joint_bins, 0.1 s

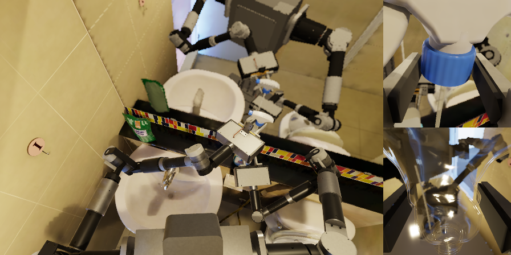R joints -33 66 -41 -111 124 -116 117, 443 -274 164, 97 3 22, -3 100 0, 42. L joints 7 108 144 89 -23 -67 129, 450 -266 409, 64 -75 -16, -74 -66 14, 33. Camera 29 -2 1153, 49 -1 -87, -4 -100 -1

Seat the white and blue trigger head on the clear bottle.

128 128 128 128 128 128 128 109 141 128 131 129 138 134 131 88
